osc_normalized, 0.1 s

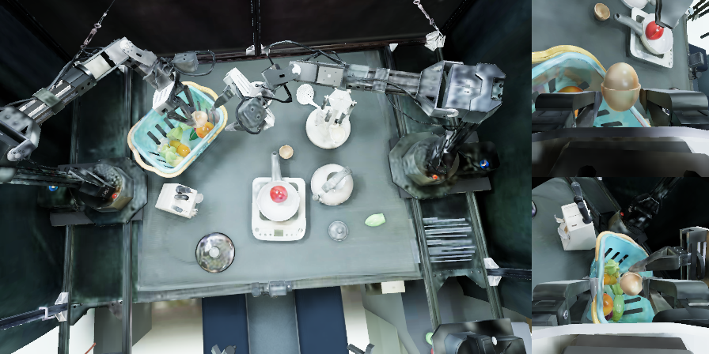R 109 108 241, -21 82 -53, 59 54 60, 51. L 136 183 198, -44 -55 -71, -86 2 51, 38. Camera -213 21 964, 23 -1 -97, -8 -100 -1

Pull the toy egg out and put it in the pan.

[0.042, 0.015, -0.011, 0.016, -0.008, 0.016, -0.63, -0.001, 0.000, 0.003, 0.000, 0.000, 0.000, 1.00]
